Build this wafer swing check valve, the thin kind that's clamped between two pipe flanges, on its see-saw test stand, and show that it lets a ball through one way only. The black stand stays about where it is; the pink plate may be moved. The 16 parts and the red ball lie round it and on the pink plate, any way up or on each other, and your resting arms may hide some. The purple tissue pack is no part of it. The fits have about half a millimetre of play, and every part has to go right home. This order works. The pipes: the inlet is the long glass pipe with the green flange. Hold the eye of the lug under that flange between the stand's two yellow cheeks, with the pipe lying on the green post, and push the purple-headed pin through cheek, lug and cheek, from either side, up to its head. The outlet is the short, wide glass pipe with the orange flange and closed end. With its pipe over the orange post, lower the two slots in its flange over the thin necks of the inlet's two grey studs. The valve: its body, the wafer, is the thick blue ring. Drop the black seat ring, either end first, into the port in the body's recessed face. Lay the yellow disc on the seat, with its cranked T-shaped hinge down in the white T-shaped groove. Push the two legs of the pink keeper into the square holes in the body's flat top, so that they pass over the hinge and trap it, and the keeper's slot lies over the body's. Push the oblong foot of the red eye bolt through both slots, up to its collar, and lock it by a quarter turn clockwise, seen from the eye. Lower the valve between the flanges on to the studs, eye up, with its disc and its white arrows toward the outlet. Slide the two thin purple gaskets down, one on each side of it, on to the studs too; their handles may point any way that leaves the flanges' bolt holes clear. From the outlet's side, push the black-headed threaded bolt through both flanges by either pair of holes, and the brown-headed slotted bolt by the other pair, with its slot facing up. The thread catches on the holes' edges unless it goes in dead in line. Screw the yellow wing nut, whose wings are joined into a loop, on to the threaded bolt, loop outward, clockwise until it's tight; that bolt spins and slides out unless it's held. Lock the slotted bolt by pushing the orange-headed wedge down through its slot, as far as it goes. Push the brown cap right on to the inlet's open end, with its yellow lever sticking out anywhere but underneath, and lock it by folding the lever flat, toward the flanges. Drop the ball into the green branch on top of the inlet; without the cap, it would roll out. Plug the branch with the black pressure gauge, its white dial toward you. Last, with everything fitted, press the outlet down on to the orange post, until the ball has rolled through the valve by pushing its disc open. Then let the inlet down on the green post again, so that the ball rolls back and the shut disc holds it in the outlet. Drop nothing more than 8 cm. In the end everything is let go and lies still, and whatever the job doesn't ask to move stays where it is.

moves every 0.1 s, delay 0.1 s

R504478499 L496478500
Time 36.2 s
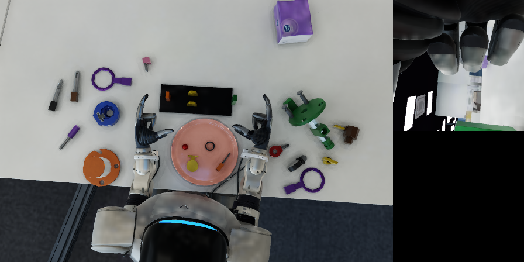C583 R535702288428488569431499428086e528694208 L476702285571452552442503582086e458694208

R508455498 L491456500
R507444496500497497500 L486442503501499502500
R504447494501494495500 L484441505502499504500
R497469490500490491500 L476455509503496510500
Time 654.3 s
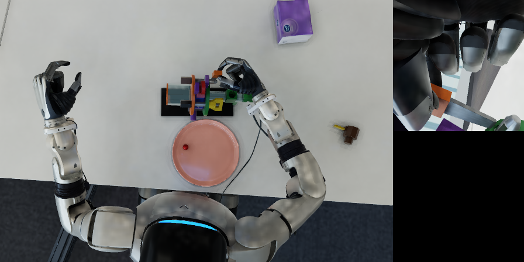C583 R513676307400509501499501400010e559667240 L434658301571498571441443557023e428684221

hold
hold
hold
R500501500500499499493
R500502500500498499493
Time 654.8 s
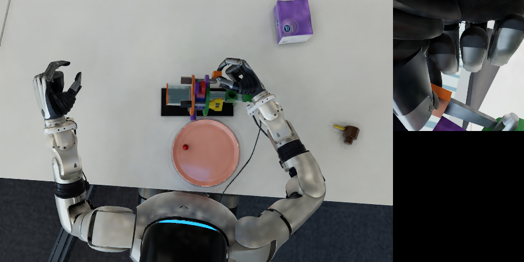C583 R513676307400509501499501400010e558667240 L434658301571498571441443557023e428684221

R500503501
R499502502500498499493
R499501501
R500501499
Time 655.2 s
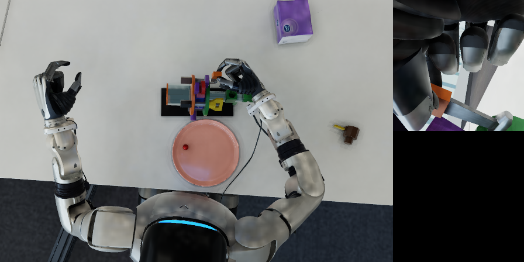C583 R513677307401511499501501400010e558667240 L434658301571498571441443557024e428684221

R500501498
R500502499
R500502500
R500502502
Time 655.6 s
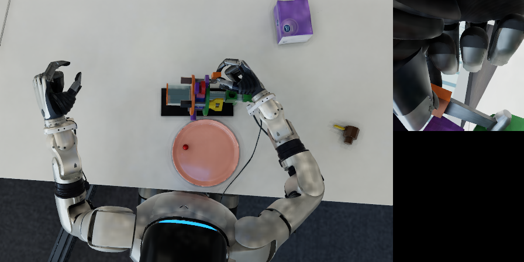C583 R513678307401511498502502400010e558667240 L434658301571498571441443557024e428684221

R500503501
R500503500
R500503499
R500505499
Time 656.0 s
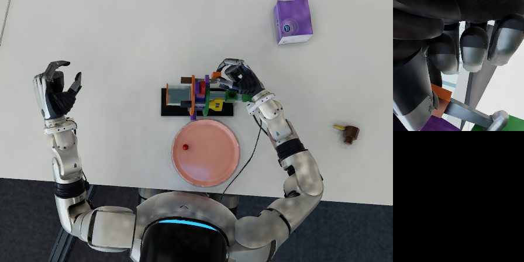C583 R513678307401511498502502400010e558668240 L434658301571498571441443557024e428684221

R499505500
R499504500
R500503500
R500503499
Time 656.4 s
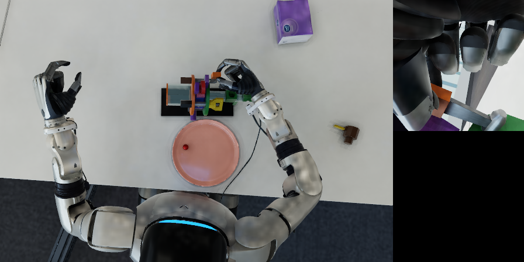C583 R513679307401511498502502400010e557668240 L434658301571498571441443557024e428684221

R500503499
R500503499
R500503499
R500503499
R500503500
R500502500
R500502500
R500502500
R500502500
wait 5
R499505500
R497508501499499498493
R496511500499499497493
R495513499499498496493
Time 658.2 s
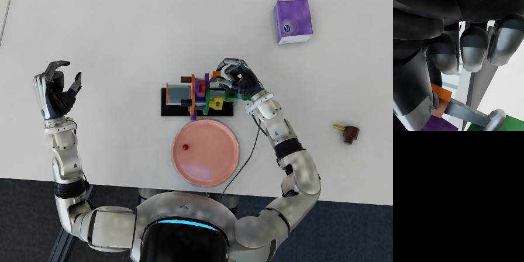C583 R512679308401511499501503400010e556669241 L434658301571498571441443557024e428684221

R497510499499499497493
R499497502503500499493
R499497501503500498493
R499498501503500497493
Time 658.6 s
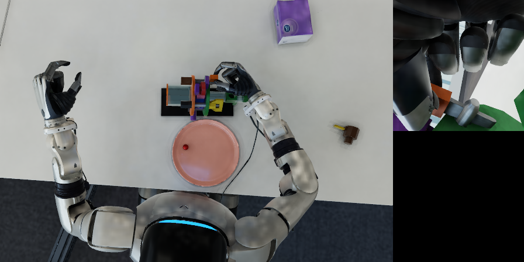C583 R511684307401515497503499400010e556670241 L434658301571498571441443557024e428684221

R498499501502500497493
R499500501502500499493
R499501500501499501493
R500501500501499504493
